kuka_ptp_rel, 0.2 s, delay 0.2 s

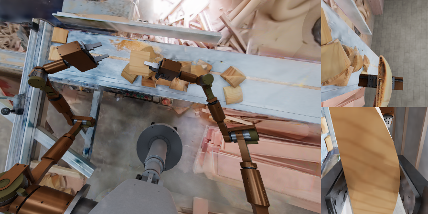R joints 155 -89 -116 -55 -52 -48 10, 655 122 236, 5 98 19, 4 -20 98, 28. L joints 51 81 -106 -103 -62 73 -57, 679 346 258, 59 -77 -23, 11 -20 97, 82. Base. Head 12 46. Camera 468 -29 762, 0 8 -100, 20 -98 -8

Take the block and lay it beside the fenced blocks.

R: GRIP(16.3)
L: PTP_REL {A1 -0.39, A2 0.16, A3 1.45, A4 -0.66, A5 -1.19, A6 0.42, A7 0.00}
L: GRIP(80.4)
